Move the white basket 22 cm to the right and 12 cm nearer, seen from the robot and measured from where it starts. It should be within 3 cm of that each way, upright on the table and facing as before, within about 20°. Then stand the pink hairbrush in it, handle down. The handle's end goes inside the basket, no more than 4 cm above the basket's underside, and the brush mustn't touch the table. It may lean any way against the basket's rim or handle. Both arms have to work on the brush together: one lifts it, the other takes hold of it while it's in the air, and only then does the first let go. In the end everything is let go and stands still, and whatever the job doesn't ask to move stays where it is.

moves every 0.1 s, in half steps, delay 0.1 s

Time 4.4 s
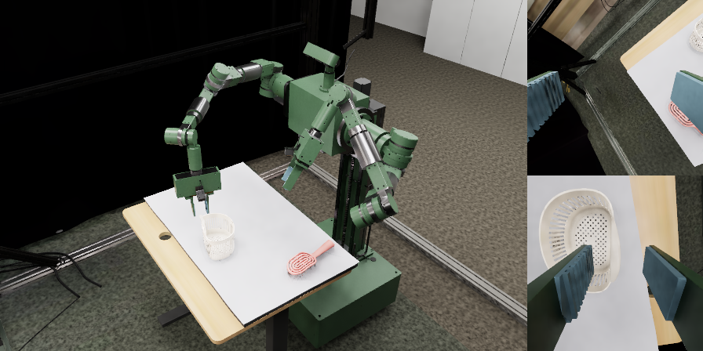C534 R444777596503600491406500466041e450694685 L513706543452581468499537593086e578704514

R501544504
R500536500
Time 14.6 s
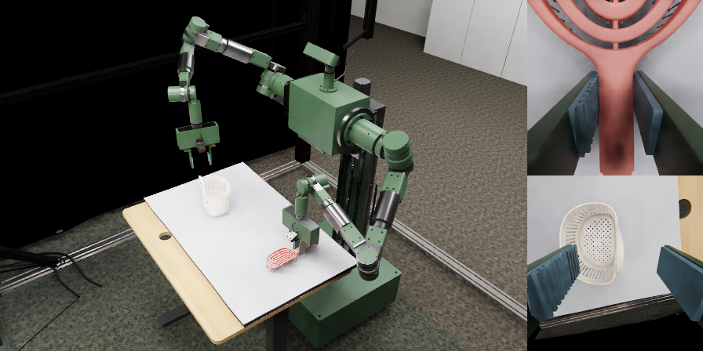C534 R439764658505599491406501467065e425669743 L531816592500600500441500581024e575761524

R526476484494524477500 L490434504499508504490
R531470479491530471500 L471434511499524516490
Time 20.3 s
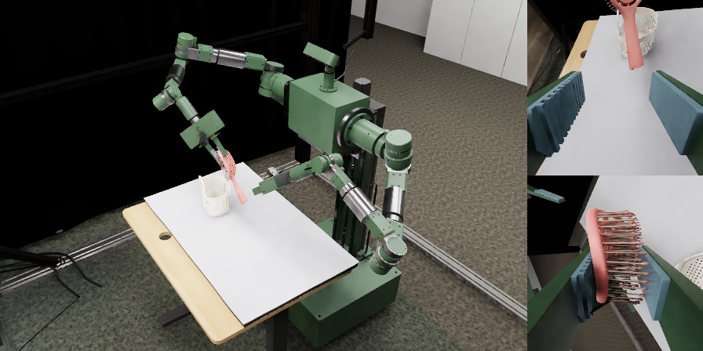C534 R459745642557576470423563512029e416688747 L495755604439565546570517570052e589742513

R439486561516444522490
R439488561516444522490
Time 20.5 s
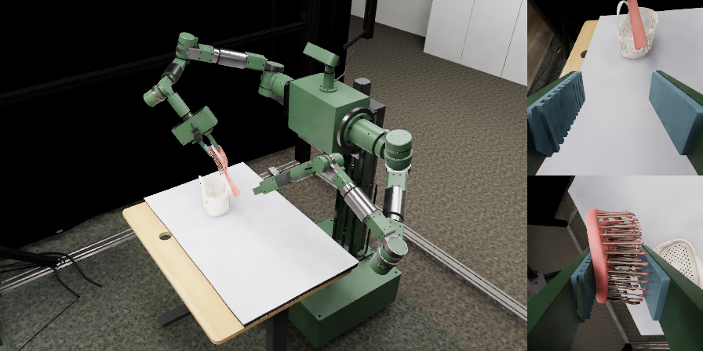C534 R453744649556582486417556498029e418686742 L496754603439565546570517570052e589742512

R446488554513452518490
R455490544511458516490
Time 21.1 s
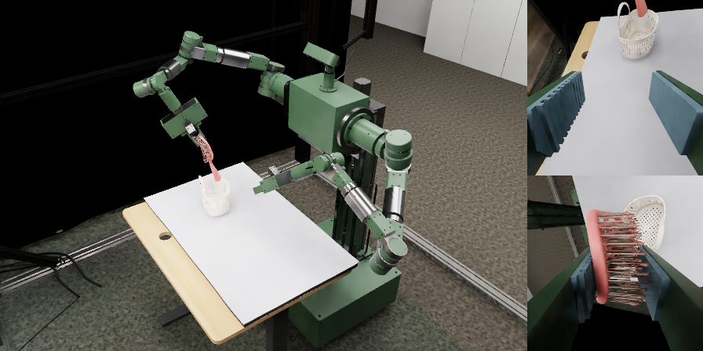C534 R440741661543589515416545469029e422681731 L496754603438564545570518569052e589743513

hold
hold
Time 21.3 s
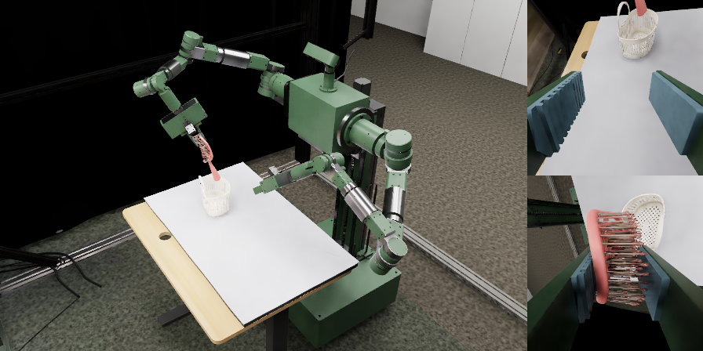C534 R440741662542589516416545469029e422681731 L496754603439565545570517569052e589743513

R500510500
R500522500
R498542500
R498560500
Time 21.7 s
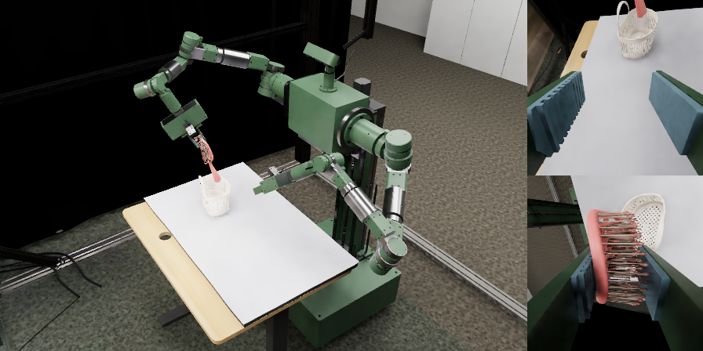C534 R440744661542589516416545469029e422682731 L496754603439565545570517569052e589743513

R500570500
R500572502
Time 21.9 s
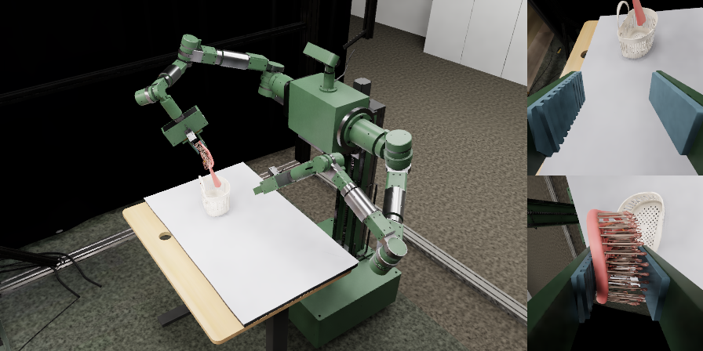C534 R440751661542589516416545469029e421685731 L496754603439565545570517569052e589743513

R500570502
R500566500
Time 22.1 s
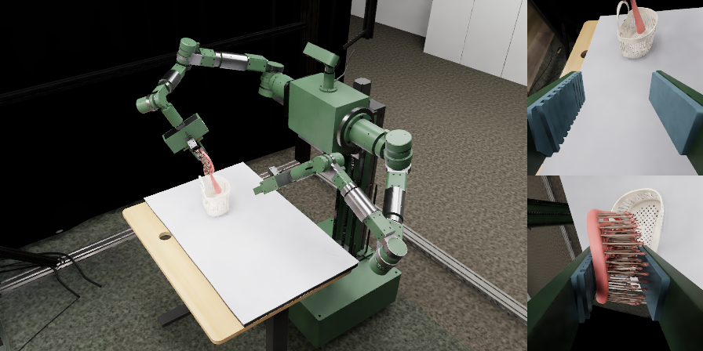C534 R440759661542589516416545469029e419689731 L496754603439565545570517569052e589743513

R500552500
R500540502
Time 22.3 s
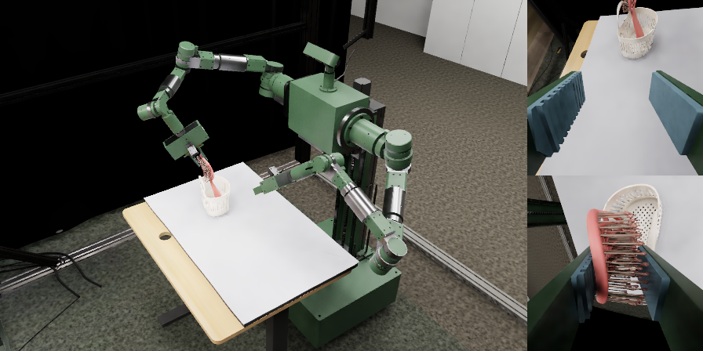C534 R440766661542589516416545469029e418692731 L496754603439565545570517569052e589743513

R500530502
R500522500
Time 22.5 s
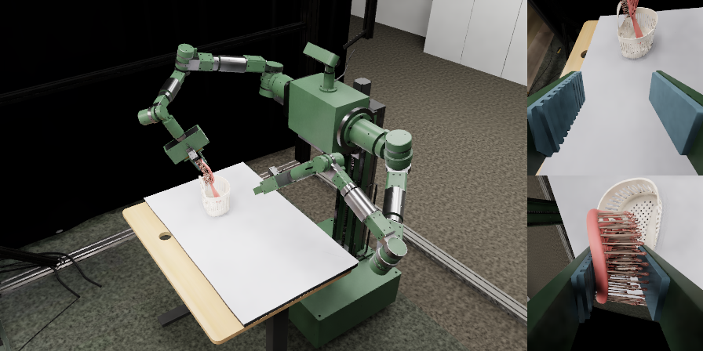C534 R440770662542589516416545469029e418694731 L496754603439565545570517569052e589743513

R500514500
R500510500
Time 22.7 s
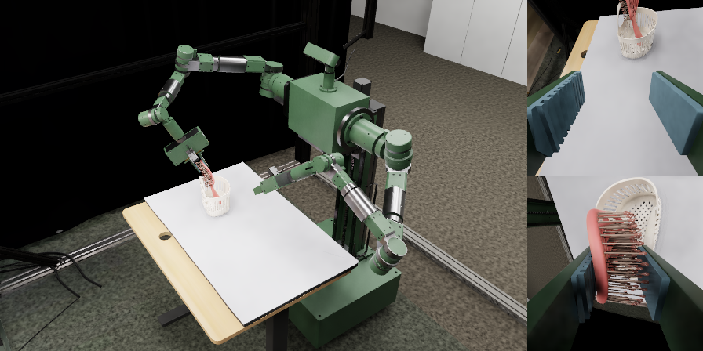C534 R440771661542589516416545469029e417695731 L496754603439565545570517569052e589743513

R500504500
hold
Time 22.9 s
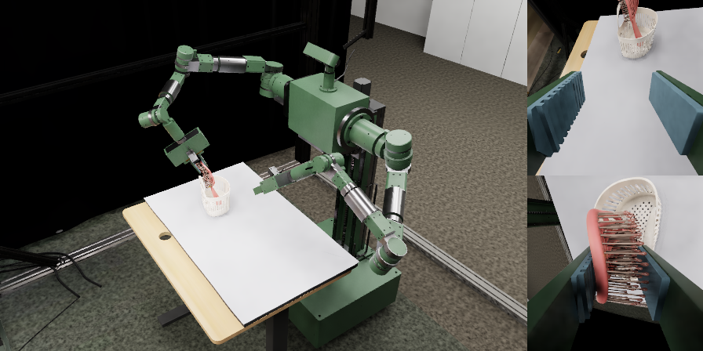C534 R440772661542589516416545469029e417695731 L496754603439565545570517569052e589743513

hold
hold
R500500500500500500521
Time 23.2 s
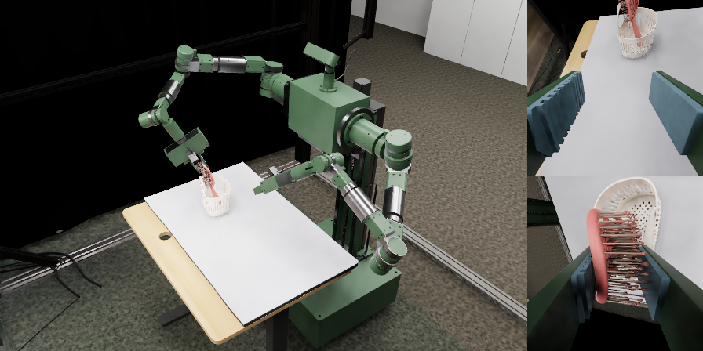C534 R440772661542589516416545469029e417695731 L496754603439565545570517569052e589743513

R500500500500500500521
R500500500500500500515
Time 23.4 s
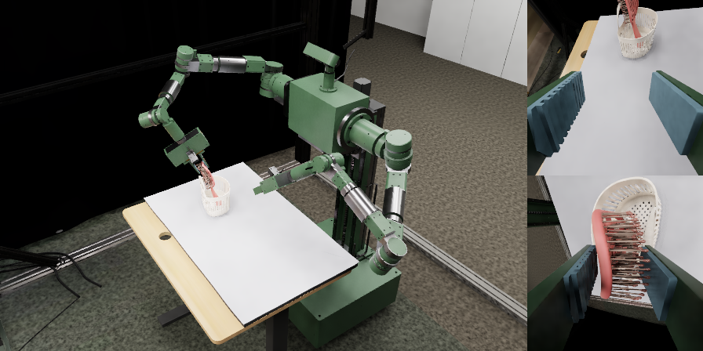C534 R440772661542589516416545469042e417695731 L496754603439565545570517569052e589743513

hold
hold
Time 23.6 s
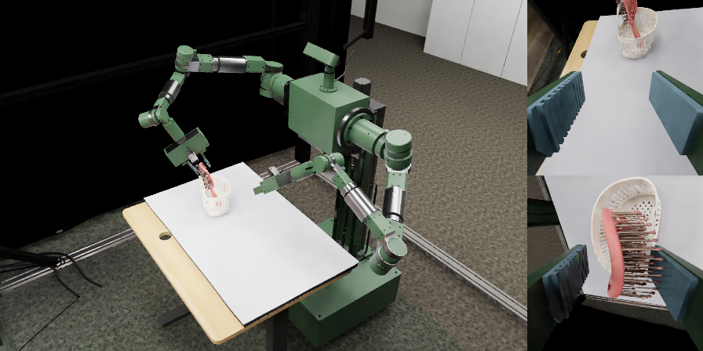C534 R440772661542589516416545469050e417695731 L496754603439565545570517569052e589743513

hold
R498494498
R494490499
R489478496
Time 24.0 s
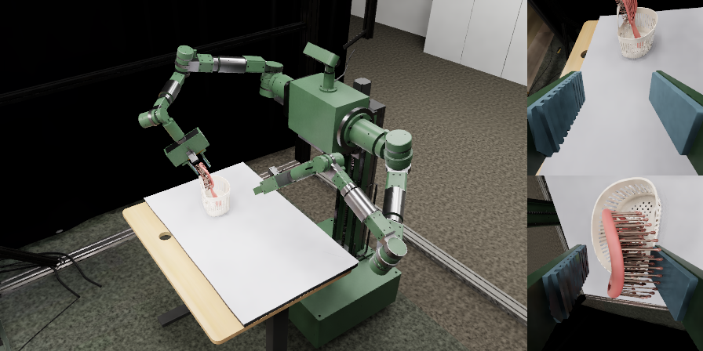C534 R440772661542589516416545469050e417695731 L496754603439565545570517569052e589743513

R485468494
R481460493
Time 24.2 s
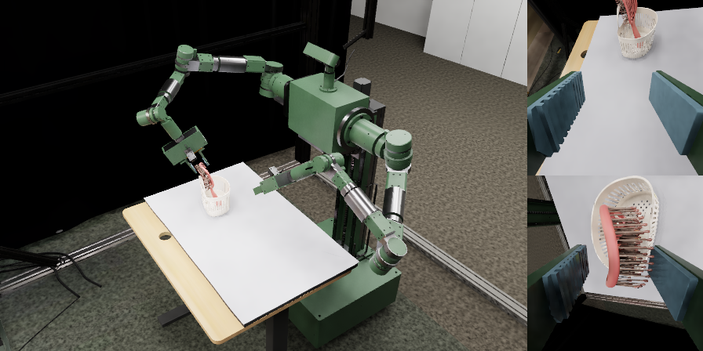C534 R438769661542589516416545469050e418694731 L496754603439565545570517569052e589743513

R478452491
R474444490
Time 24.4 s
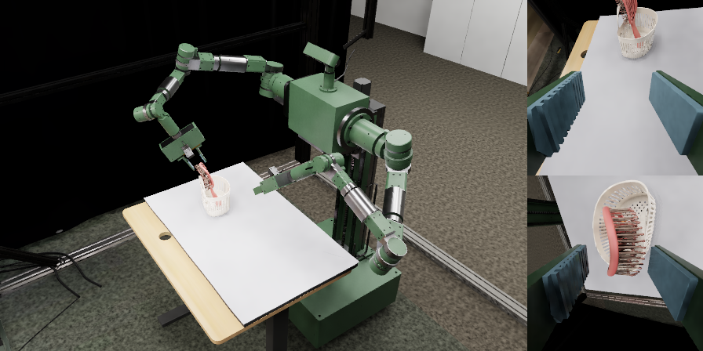C534 R436765661542589516416545469050e419692730 L496754603439565545570517569052e589743513

R470438489
R478452489
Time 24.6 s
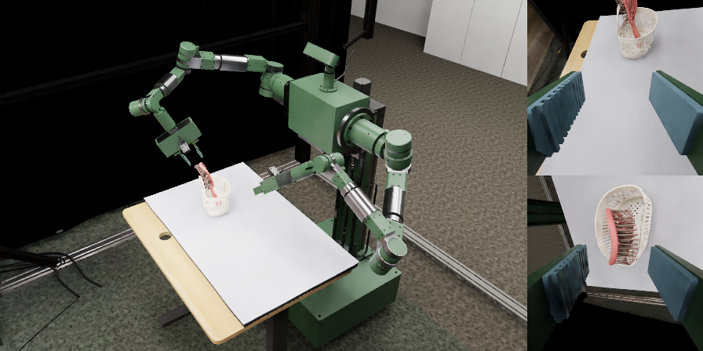C534 R432758660542589516416545469050e420690728 L496754603439565545570517569052e589743513

R487468492
R493486497
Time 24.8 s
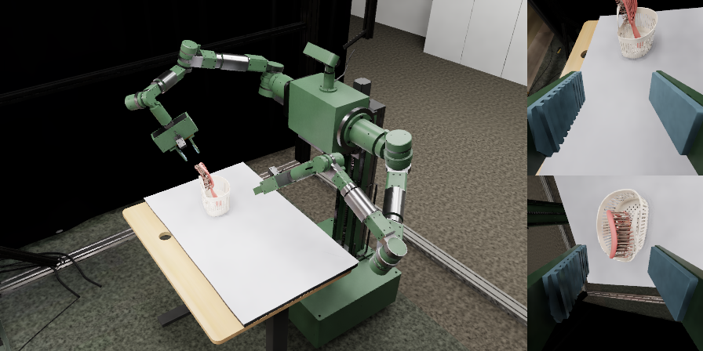C534 R430754659542589516416545470050e421688727 L496754603439565545570517569052e589743513

hold
hold
